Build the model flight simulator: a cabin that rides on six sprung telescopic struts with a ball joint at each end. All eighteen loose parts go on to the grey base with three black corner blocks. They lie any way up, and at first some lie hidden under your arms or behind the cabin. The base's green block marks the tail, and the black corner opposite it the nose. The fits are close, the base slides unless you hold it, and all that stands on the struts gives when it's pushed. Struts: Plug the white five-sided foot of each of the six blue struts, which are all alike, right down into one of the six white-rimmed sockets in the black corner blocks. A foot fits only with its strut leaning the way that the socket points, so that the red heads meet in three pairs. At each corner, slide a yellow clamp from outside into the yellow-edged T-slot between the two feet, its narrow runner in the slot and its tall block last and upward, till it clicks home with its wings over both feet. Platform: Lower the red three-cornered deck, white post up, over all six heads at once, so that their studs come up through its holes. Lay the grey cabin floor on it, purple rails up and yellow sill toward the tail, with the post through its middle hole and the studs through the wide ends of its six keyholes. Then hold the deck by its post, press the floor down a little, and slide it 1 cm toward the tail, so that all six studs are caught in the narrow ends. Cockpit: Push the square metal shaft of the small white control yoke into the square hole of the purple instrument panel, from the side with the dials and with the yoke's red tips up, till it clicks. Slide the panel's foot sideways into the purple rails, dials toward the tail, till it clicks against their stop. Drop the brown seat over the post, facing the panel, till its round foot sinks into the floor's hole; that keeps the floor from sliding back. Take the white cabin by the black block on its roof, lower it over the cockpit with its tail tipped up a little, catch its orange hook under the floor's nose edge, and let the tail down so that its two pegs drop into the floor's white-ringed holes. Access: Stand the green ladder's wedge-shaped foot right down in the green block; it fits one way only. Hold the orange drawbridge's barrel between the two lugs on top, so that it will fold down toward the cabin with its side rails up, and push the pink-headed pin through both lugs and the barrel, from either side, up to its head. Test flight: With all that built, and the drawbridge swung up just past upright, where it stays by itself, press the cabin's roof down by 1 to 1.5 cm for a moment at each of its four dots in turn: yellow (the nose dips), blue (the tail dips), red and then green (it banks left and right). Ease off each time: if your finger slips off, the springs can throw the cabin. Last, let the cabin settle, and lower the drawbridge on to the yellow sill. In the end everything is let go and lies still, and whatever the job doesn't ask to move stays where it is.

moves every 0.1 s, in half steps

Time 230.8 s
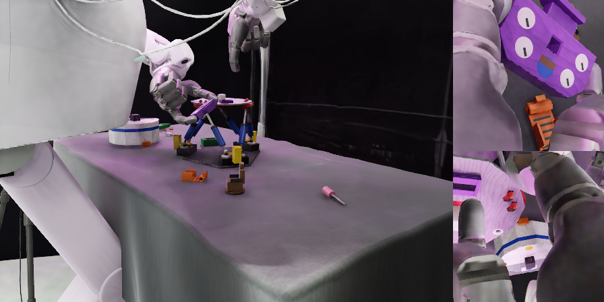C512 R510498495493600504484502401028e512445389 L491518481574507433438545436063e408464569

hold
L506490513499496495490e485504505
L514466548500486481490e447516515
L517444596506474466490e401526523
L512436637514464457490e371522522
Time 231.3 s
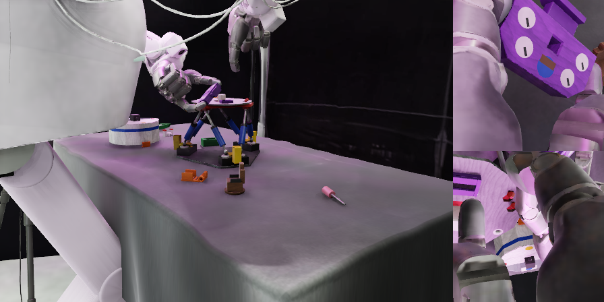C512 R510498495493600504484502401028e512445389 L494508496583493444458557430063e395466572

L497438651523462458490e366508511
L484448637527468467490e385496502
L485470589518478481490e427494498
L492492533506492494490e473498498
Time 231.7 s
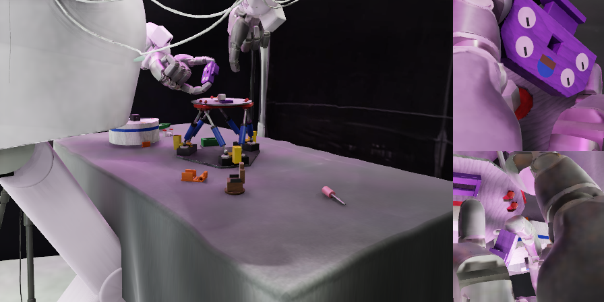C512 R510498495493600504484502401028e512445389 L492499519590482460485573434063e375467573

L497500505
hold
hold
hold
L502498501503500499490e500500500
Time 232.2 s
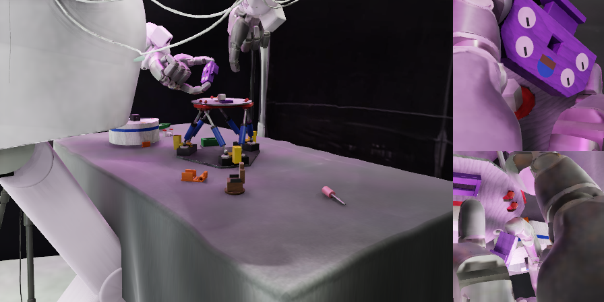C512 R510498495493600504484502401028e512445389 L491499519590482460485574434063e374467573

L503496502506500494490e502500501
L508494502509502489490e504500500
L511490504513504487490e507502500
L516486505517506482490e507502500
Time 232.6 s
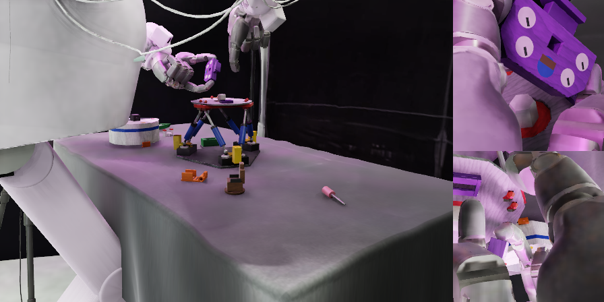C512 R510498495493600504484502401028e512445389 L493497520587478456491580441063e375467573

L517482503519508479490e509502501
L517480503521508475490e511502502
L516480500525510473490e512502500
L515480497531514472490e513502501
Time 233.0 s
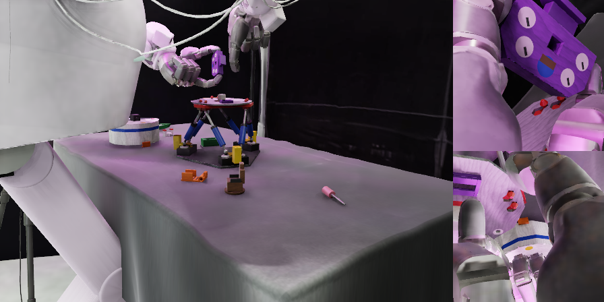C512 R510498495493600504484502401028e512445389 L497493521578471445504590458063e378467573

L514482496533516471490e513502501
L511484493533516471490e514502499
L509486489535518472490e516502500
L507492488537522473490e516500500
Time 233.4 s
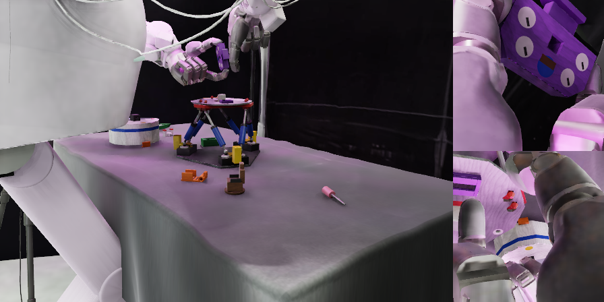C512 R510498495493600504484502401028e512445389 L499490519562473427521596482063e381468573

L504498489539522474490e516500500
L503504488540522475490e516502500
L502510489539522477490e516502500
L501514491540522479490e516502500
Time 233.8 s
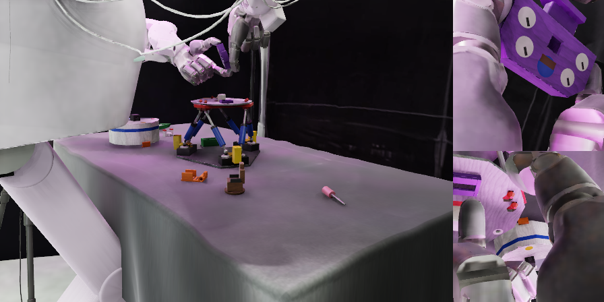C512 R510498495493600504484502401028e512445389 L499491517544489411538592507063e384468573

L499520495541522482490e516500500
L499524497539522486490e514500499
L500526500538520487490e514502499
L500524504535518488490e513500498
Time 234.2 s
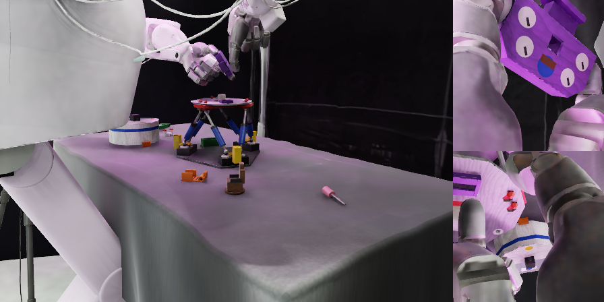C512 R510498495493600504484502401028e512445389 L499497517529513405550582526063e387468573

L500526507533516492490e512500500
L499524509529512494490e510500499
L499520509524510495490e507500500
L502516508520508498490e507500500
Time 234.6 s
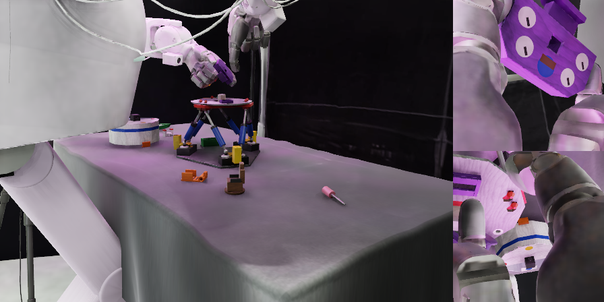C512 R510498495493600504484502401028e512445389 L499502519522531408557573538063e389468573

L501512505515506497490e507500500
L501506503508504498490e503500499
Le500500500
hold
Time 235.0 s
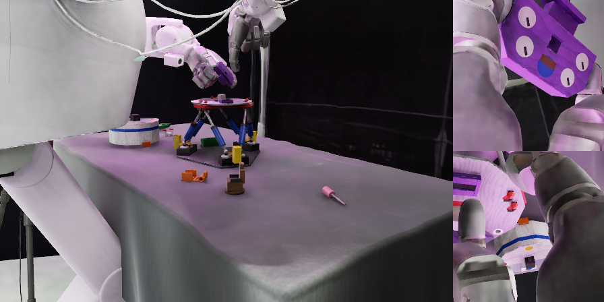C512 R510498495493600504484502401028e512445389 L499503519520536409558570540063e390468573

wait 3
L500500500501502498490e500500500
L504500500509506493490e504498500
L511500497519510488490e513494501
L513498494526516483490e519492500
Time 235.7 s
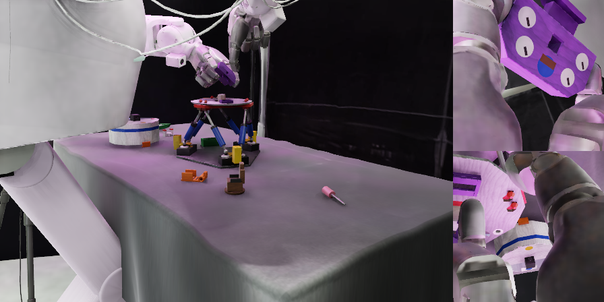C512 R510498495493600504484502401028e512445389 L501503519517544412565562544063e392467573

L516498493533520480490e522492499
L517500494538522478490e526488499
L519498495541526478490e529486498
L521498496544528477490e530486497
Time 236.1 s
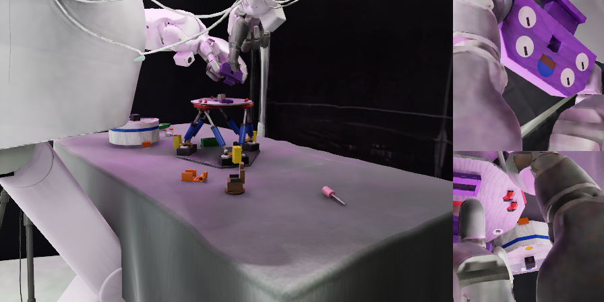C512 R510498495493600504484502401028e512445389 L505503518512567427582535545063e397465572

L520500498545528478490e530484497
L519498500543526482490e527482497
L518498501541524482490e525482496
L516498505537522485490e521484496
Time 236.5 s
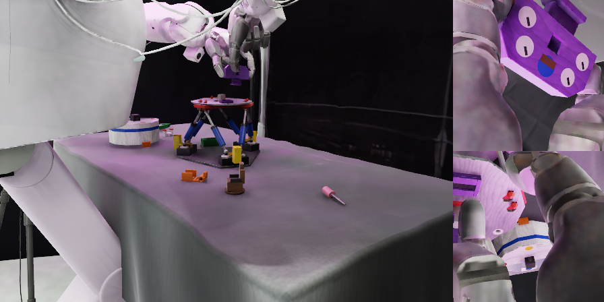C512 R510498495493600504484502401028e512445389 L509503519511586450593509535063e403461572

L513498505529516489490e518488497
L511500504523512493490e514490496
L506500501514508496490e508494498
Le503498499
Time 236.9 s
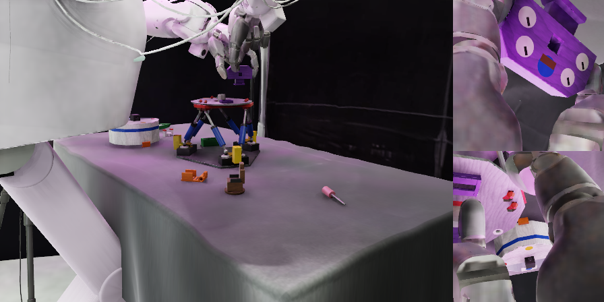C512 R510498495493600504484502401028e512445389 L511503520512592462596500529063e406459571

hold
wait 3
L500508500
L500516500
L500518500
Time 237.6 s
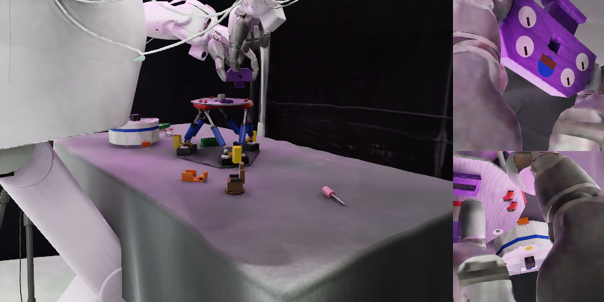C512 R510498495493600504484502401028e512445389 L511505520512592462596499528063e406460571

L500514500
L500514500
L500514500
L500512500
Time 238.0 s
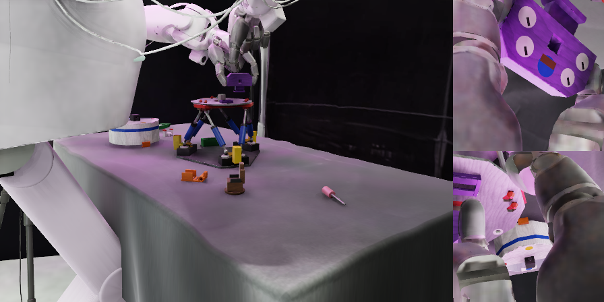C512 R510498495493600504484502401028e512445389 L511508520512592462596499528063e406461571

L500510500
L500508500
L500508500
L500506500
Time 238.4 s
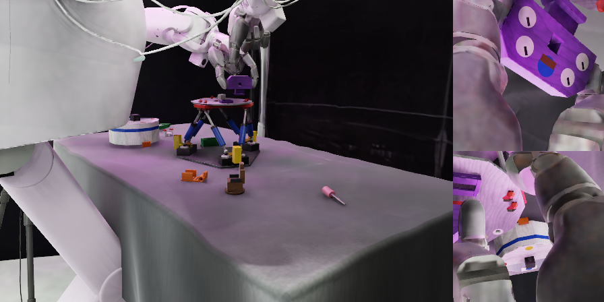C512 R510498495493600504484502401028e512445389 L511510520512592462596500528063e406462571

L500506500
L501508498
L499508497
L498508499
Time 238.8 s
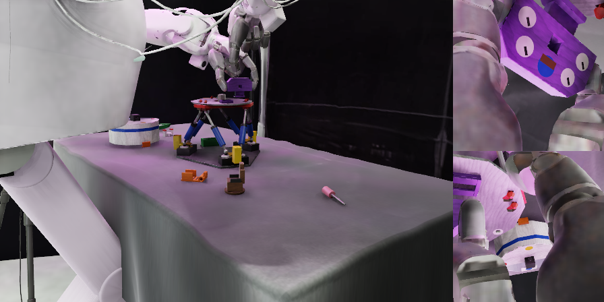C512 R510498495493600504484502401028e512445389 L511511520512592462596499528063e406462571

L500508500
L500508500
L500508500
L500508500
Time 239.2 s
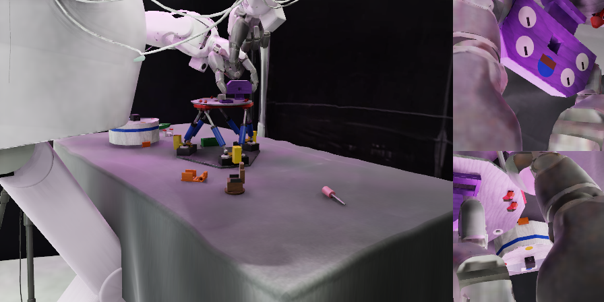C512 R510498495493600504484502401028e512445389 L511513520512592462596500528063e406463570

L500506500
hold
hold
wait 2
L499504497
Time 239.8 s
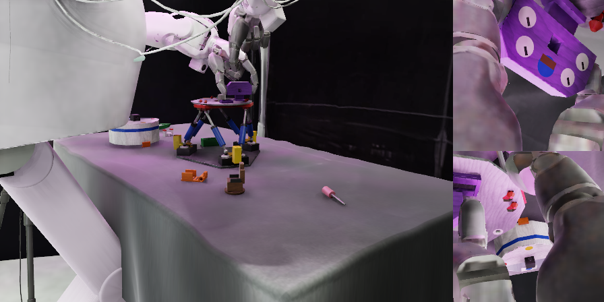C512 R510498495493600504484502401028e512445389 L511514520512592462596499528063e406463570

L499506497
L497506498498498499490
L497506498
L496504500
